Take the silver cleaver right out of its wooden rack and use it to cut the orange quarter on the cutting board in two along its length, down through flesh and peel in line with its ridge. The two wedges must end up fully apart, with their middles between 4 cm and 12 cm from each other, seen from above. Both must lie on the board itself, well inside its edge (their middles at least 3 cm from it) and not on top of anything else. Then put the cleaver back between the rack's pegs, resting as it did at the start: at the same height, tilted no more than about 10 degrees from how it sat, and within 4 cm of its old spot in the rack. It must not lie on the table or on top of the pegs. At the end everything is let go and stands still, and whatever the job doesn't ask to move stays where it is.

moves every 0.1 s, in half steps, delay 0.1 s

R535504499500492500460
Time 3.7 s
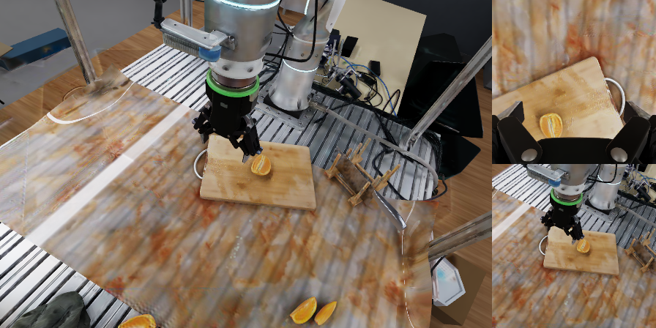C552 R501625351499600499589500455095e549476453

R569508498500482500460
R613514500500470500460
R637518501500466500476
R649520503502462500495
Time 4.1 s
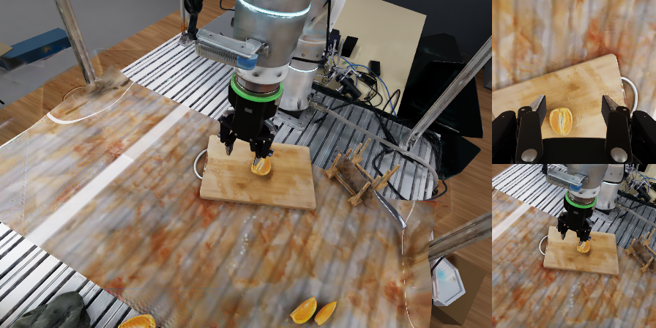C552 R514626350499600498594500466056e551476456

R649520505502462498500
R647518503502462498500
R647518503502464500500
R649518501500462500500
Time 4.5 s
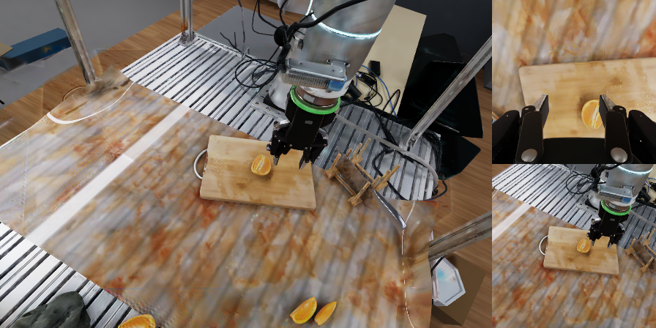C552 R542629350500600499600500490052e553476458

R649520501500462500500
R647522505502462500500
R647522505502462500500
R649520501502462500500
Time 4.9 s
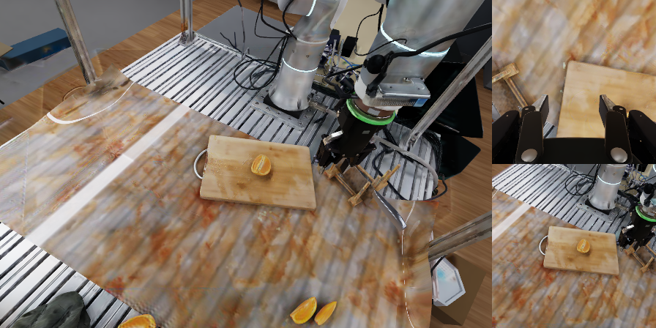C552 R569633350500600499599500515052e553476455

R650518499500462498500
R644528498500464498500
R632538498502468500500
R589554502502480500500
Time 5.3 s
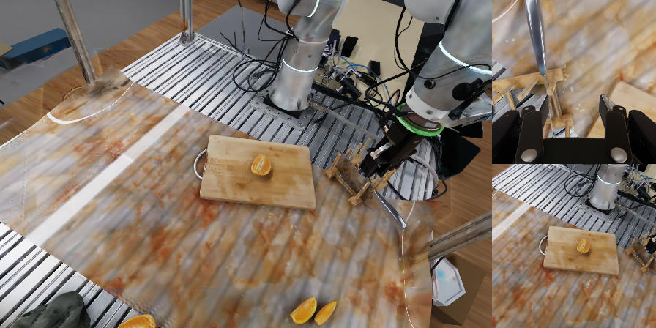C552 R596637349500600499592500539052e555477446

R550562503502488498500
R513544508
R498522512
R500504502
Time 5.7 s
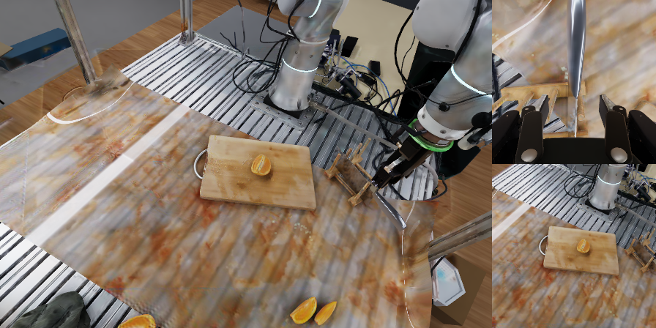C552 R605646350500600501589499546052e558479435

hold
hold
R496512497500504500500
R491524495500506500500
R490544503
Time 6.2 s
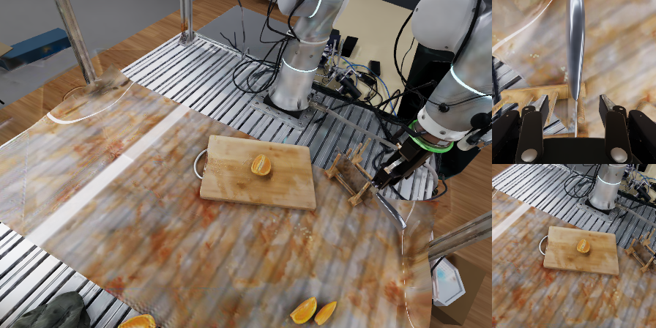C552 R605646349501600500590499544052e558480434

R491558507
R494552511502500500481
R492542513502500500481
R495524509502500502460
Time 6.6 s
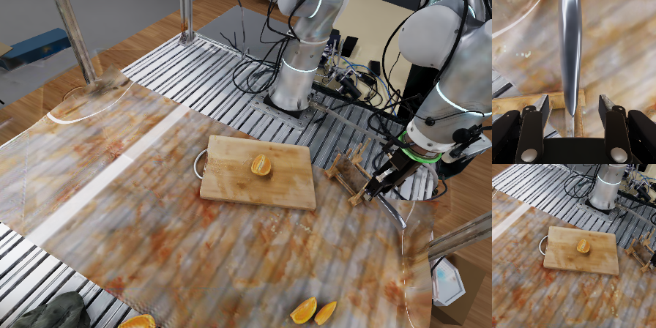C552 R605655348501600499590499544043e559481428

R495512507502500502466
R497504504502500500467
R498504502500500500486
R498504502500500500487
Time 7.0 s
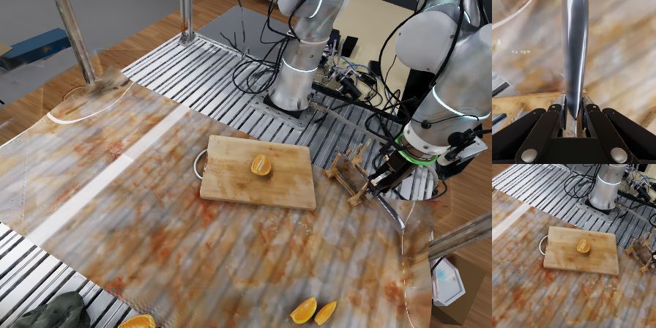C552 R605656349501600500590500544013e560482427

R497504504502500500487
R497504504502500500487
hold
hold
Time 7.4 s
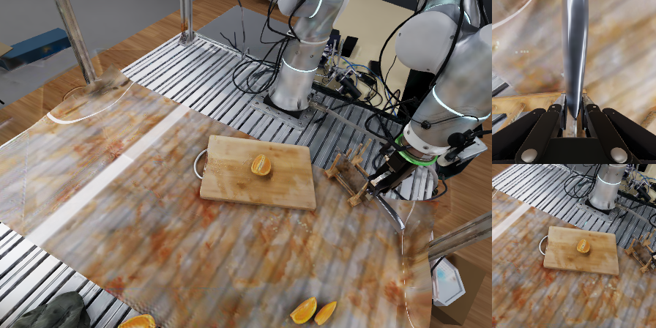C552 R604657349501600500590499544013e560482427

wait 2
R500484502500498500490
R502464502500494500490
R506436499498490500490
R516414486496488497490
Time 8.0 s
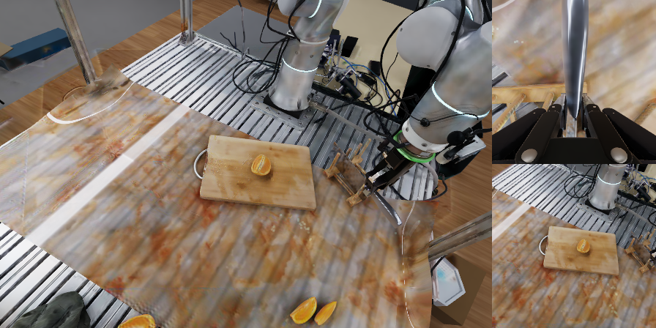C552 R603653352499600503588499547013e559481431

R519398482494492497490
R517392480494494497490
R509384481494498497490
R501380482494504499490
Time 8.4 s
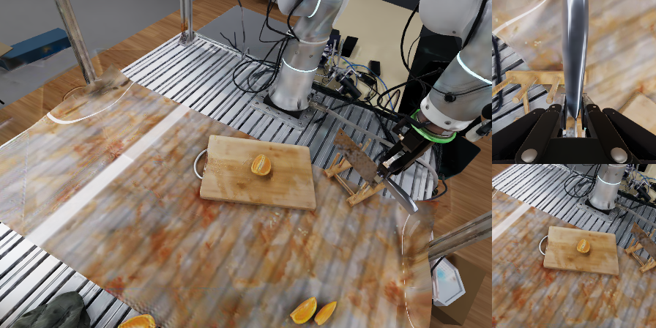C552 R603638353500600503586499551013e556478442

R451412489492518501490
R408448497490530503490
R364490517495540507490
R350514529497542508490
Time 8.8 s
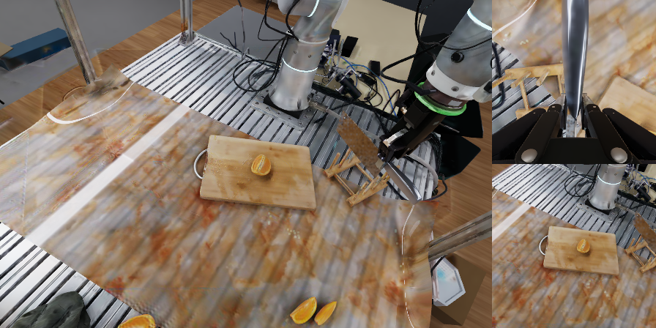C552 R592624352499600499593502538013e554476457

R350520531499540508490
R348520531499540508490
R351520527499542508490
R352520530499542508490
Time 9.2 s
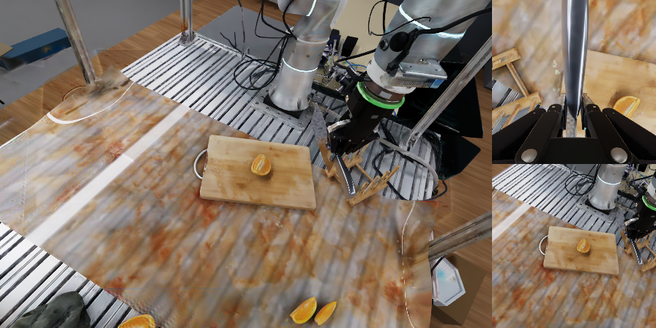C552 R564628357493600500599507510013e554476465

R352520530499542508490
R352520530501542508490
R371538526501536506490
R390558521501530504490
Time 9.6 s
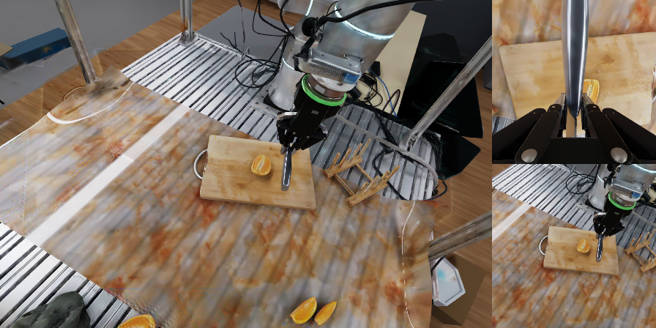C552 R536632362488599502598512483013e554476466

R434570523502518502490
R467570520502510500490
R492542513
R497516508
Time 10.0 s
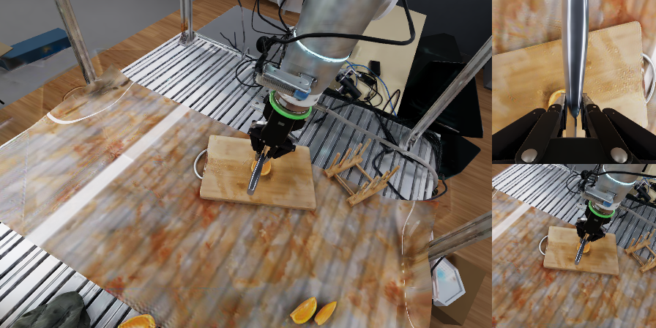C552 R525644365487599504595514472013e552476457

R498500498
R499496494
R499496494
R499496494
R499496496
R499498496
R499498496
hold
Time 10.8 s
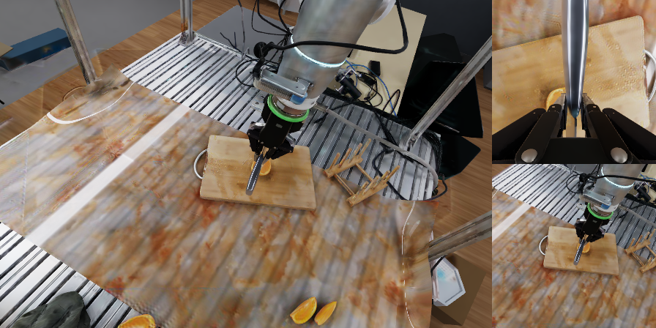C552 R525645366487599504595514471013e551476455

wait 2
R502510502
R503522507
R504532513
R501538518
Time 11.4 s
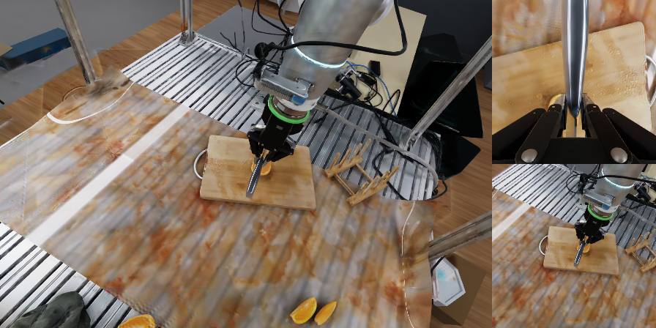C552 R525646364487599503595513471013e551476454

R500536514
R500536512
R500532512
R502530512
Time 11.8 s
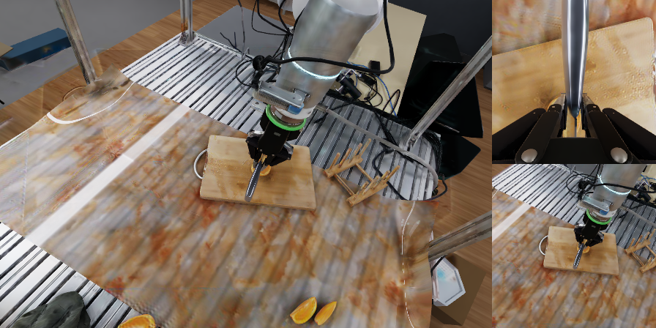C552 R525652364487599503595514471013e550477449

R502524512
R502522516
R509512507
R516504502
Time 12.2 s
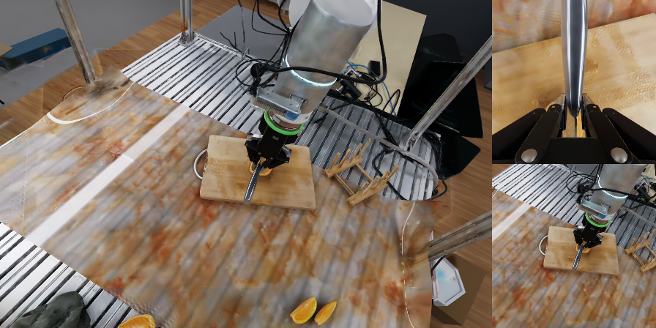C552 R525655365487599503595514471013e549477446

R531502498
R542500492
R544500488
R540500488
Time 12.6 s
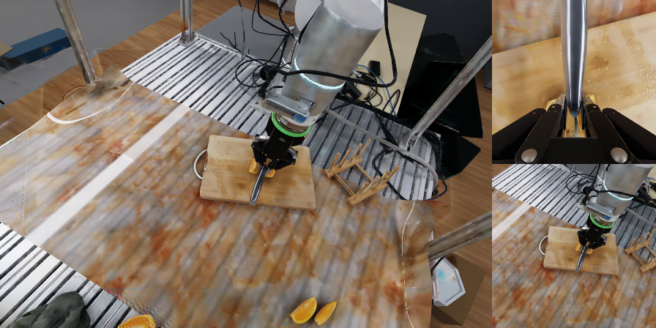C552 R530655364487599504594514470013e550477445

R525502495
R514502500e490502497
R506504503e490502499
R506504503
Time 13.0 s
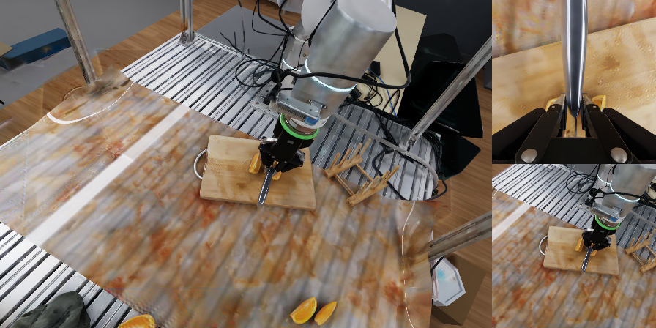C552 R533655363487599504595514471013e550478445

R506502501
R504502501
hold
hold
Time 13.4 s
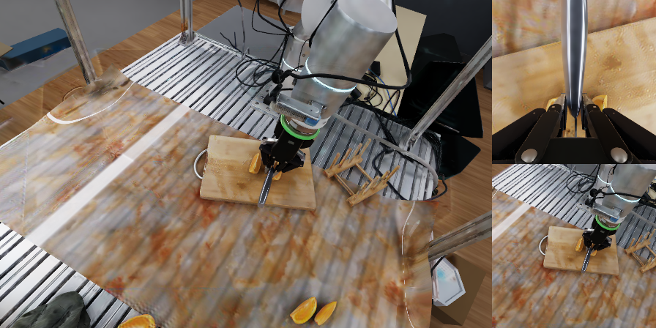C552 R534655363487599504595514471013e549478446

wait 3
R498474502
R496448501
R499408490
R507384481496498501490
R553396465492482497490
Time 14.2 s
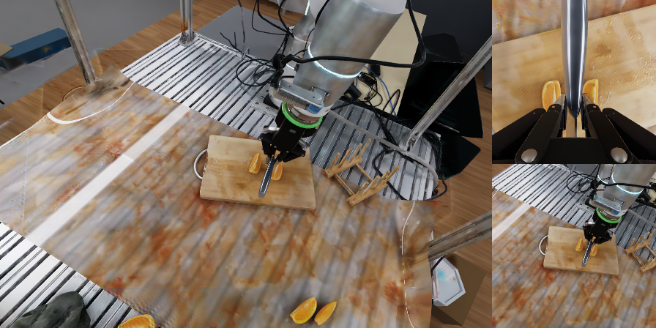C552 R533646367487599507595514472013e551476455

R598416453491466495490
R631446460495458493490
R645464462497454493490
R649472462497454492490
